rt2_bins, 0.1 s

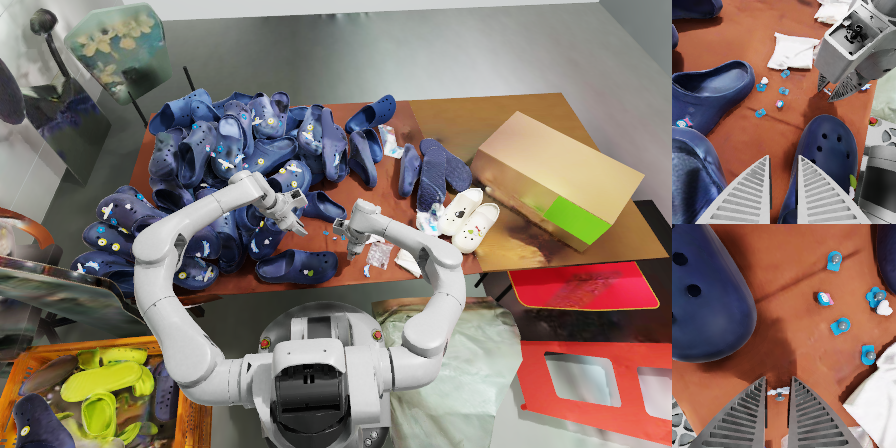R 536 -146 23, 7 9 -99, 88 -47 2, 24. L 572 38 179, 13 -35 -93, -93 -36 0, 27. Camera -146 -40 1298, 55 -4 -84, -7 -100 -1

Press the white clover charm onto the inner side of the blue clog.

0 131 128 128 124 130 130 212 129 128 127 128 128 128 195
